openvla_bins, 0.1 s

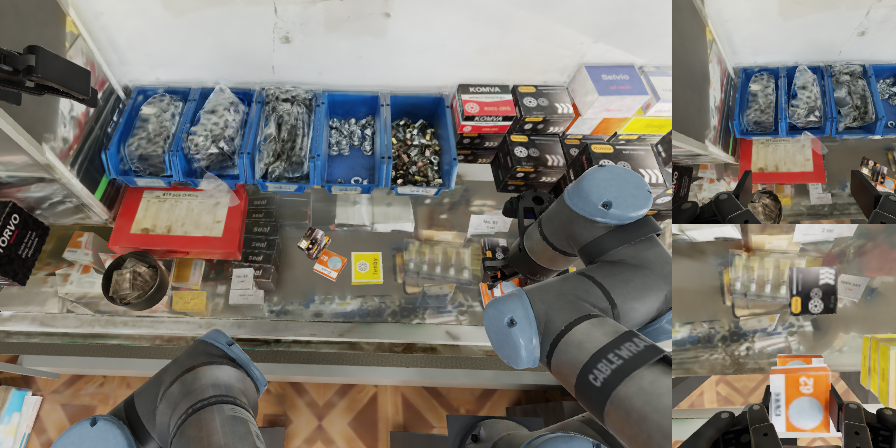R 315 112 693, 1 48 88, 100 4 -3, 50. L -318 -144 425, 5 -1 100, 100 5 -5, 88. Camera 734, -1 -48 -88

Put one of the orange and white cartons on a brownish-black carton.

128 128 128 128 128 128 27 128 128 128 128 128 128 255
